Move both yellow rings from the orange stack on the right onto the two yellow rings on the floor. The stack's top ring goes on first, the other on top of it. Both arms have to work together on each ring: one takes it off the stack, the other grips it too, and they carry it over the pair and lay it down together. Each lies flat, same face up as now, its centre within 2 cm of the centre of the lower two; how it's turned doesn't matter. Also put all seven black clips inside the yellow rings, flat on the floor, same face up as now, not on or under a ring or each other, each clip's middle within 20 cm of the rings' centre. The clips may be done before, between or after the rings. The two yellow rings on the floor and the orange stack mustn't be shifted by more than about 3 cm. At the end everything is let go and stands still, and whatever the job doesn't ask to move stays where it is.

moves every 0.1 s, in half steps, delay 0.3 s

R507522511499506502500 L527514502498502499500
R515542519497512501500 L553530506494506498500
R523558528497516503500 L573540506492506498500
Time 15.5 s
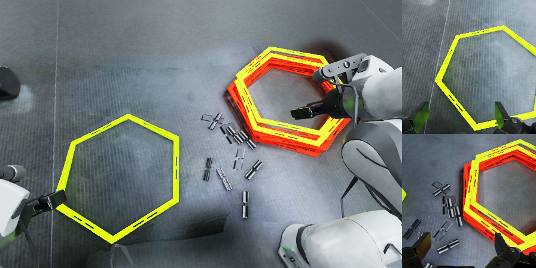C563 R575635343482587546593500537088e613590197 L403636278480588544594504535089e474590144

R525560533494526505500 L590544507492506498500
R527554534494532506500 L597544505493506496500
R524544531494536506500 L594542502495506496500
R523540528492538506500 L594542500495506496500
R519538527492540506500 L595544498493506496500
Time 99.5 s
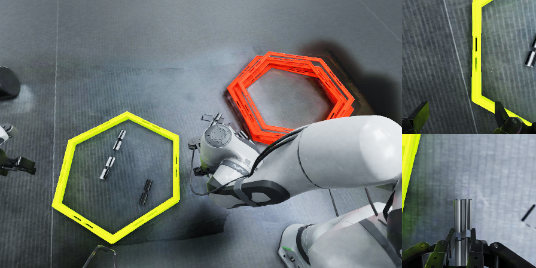C563 R507713319498600504594501533024e576565269 L348682308500600500600500505089e423570224

R413516498491516495490
R410516501491518495490
R398514504493520496490
R419514504493514496490
R417516503494514494490
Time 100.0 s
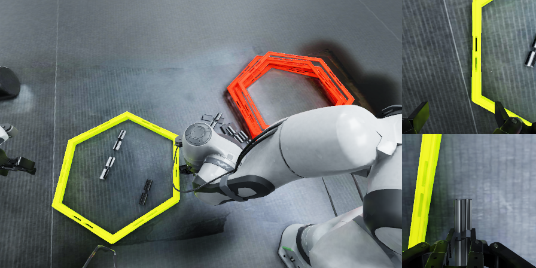C563 R493713319498600503597502523024e570568275 L348682308500600500600500505089e423570224

R415518505494516494490
R403518507495520494490
R423518505495514494490
R419520506495514494490
R414520507494516494490
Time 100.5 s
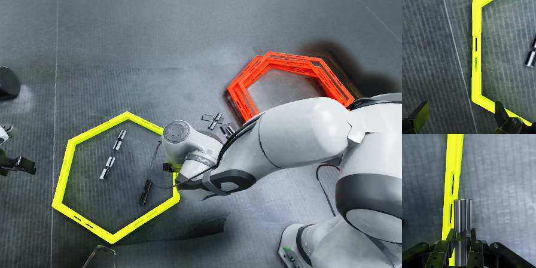C563 R478712320497600502599503512024e564572280 L348682308500600500600500505089e423570224

R403518509496520492490
R423518505496514492490
R419520506496514492490
R415522505496516492490
R403522507496520492490
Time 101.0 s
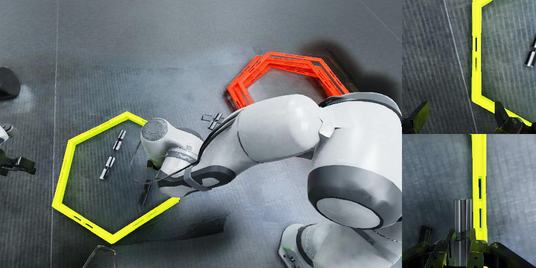C563 R464712321497600502600503501024e556577284 L348682308500600500600500505089e423570224

R423522505496514492490
R419526506496514492490
R414530507496516492490
R403530509498518493490
R423528505498514493490
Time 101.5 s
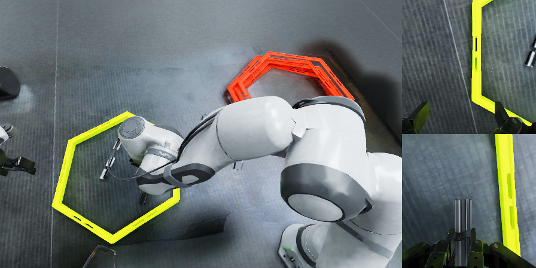C563 R450712321497600501600503491024e548584287 L348682308500600500600500505089e423570224

R430546503498510493490
R441558502498508493490
R447564502499508491490
R451564501499506491490
R465560499499504491490
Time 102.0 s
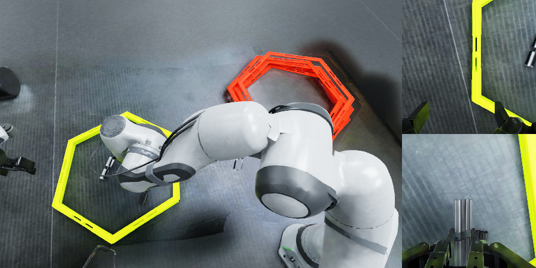C563 R438714323496600501598504482024e541592289 L348682308500600500600500505089e423570224

R475556499498502493490
R484550497500500494490
R490544497500500494490
R490538497500498494490
R491538495
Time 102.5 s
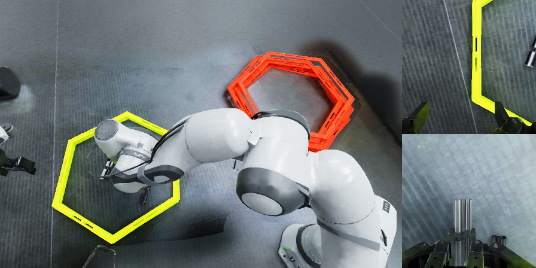C563 R433722323497600500598503479024e535599291 L348682308500600500600500505089e423570224

R491538495
R491538495
R491534495
R491530495
R490524497
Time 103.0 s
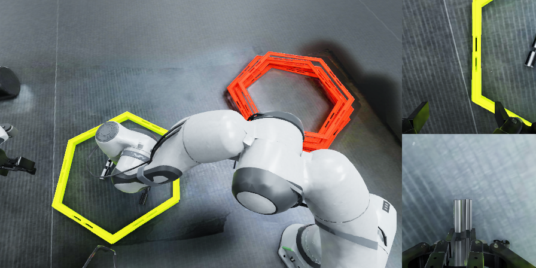C563 R433725323498600499598502479024e534601291 L348682308500600500600500505089e423570224

R490522497
R490522497
R493522496
R493522496
R494522494
R494522494
R494522494
R494522494
R493522496
R493520496
R493516496
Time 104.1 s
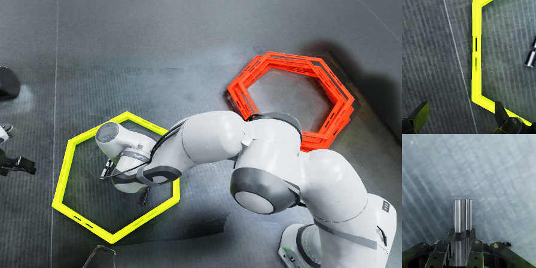C563 R432726324498600500598501479024e533602292 L348682308500600500600500505089e423570224

R496510499
R498506499
hold
hold
hold
